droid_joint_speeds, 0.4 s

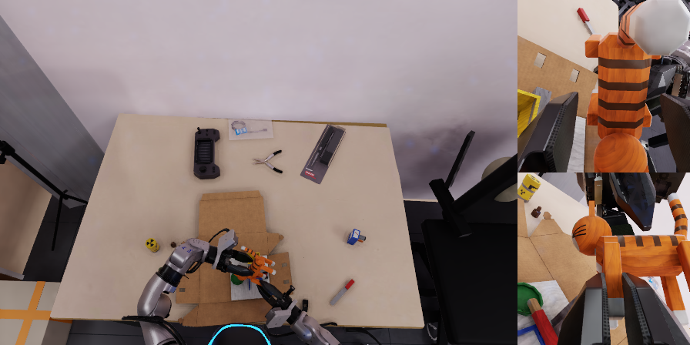R joints -5 -59 32 -32 -1 -14 -8, 234 -38 130, 62 78 4, 56 -48 67, 11. L joints -70 46 -40 17 -68 53 -61, 282 -1 149, -16 -95 -28, -77 -6 63, 52. Camera 67 -23 1098, 48 1 -87, 5 -100 2

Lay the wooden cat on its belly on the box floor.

[0.00, 0.00, 0.00, 0.00, 0.00, 0.00, 0.00, 1.00, 0.00, 0.00, 0.00, -0.01, 0.01, 0.00, 0.01, 0.78]
